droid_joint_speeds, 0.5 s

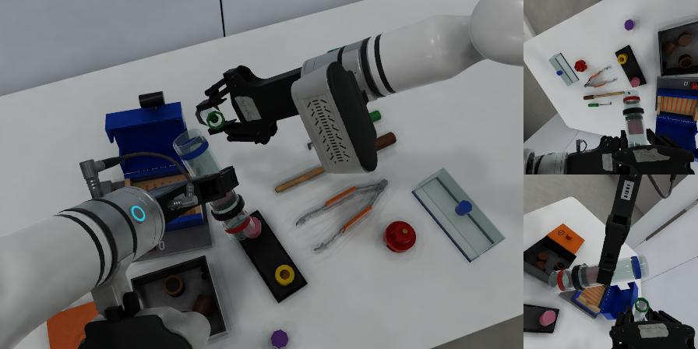R joints 48 94 -122 -65 -81 -39 72, 464 20 192, 34 74 -58, 73 19 66, 20. L joints -30 -96 111 114 -44 -71 -228, 378 47 204, 44 -49 -75, 23 87 -43, 34. Camera 170 53 679, 38 -12 -92, -30 -95 0

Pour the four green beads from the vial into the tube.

[0.00, -0.02, 0.25, -0.09, 0.08, -0.18, -1.22, 0.87, -0.11, -0.18, 0.02, -0.04, 0.16, -0.10, -0.08, 0.68]
